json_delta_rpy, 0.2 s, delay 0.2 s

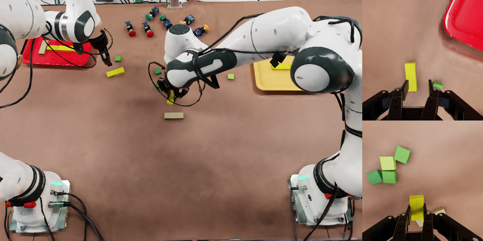R 365 24 51, -17 10 -98, -41 -91 -2, 27. L 558 314 73, -2 -4 -100, 95 32 -3, 44. Camera -179 -14 1016, 41 0 -91, -2 -100 -1

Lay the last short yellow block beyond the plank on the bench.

{"right": {"position": {"x": -23.4, "y": 2.0, "z": -0.6}, "rotation": {"roll": 0.6, "pitch": 0.7, "yaw": 6.7}, "grip": 0.00}, "left": {"position": {"x": -0.7, "y": -0.9, "z": 0.1}, "rotation": {"roll": 0.2, "pitch": -0.4, "yaw": 0.1}, "grip": 0.49}}
